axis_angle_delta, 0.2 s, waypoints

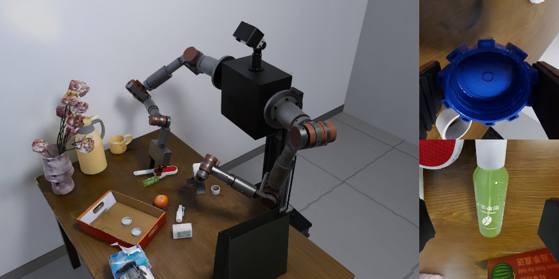R 506 -240 71, 33 3 -94, -8 100 0, 70. L 378 -24 89, -25 -64 -73, -26 -68 69, 54. Base. Head 0 50. Camera 1065 1203 1307, -44 -70 -56, -85 53 0

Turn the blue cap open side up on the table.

right position: 0.0 0.0 0.0; gripper: 7.0
left position: -1.3 3.5 -3.4; rotation: 0.91 -0.32 -0.27 18.3; gripper: 5.0
base: 0.0 0.0 0.0
head: 0.0 -0.1
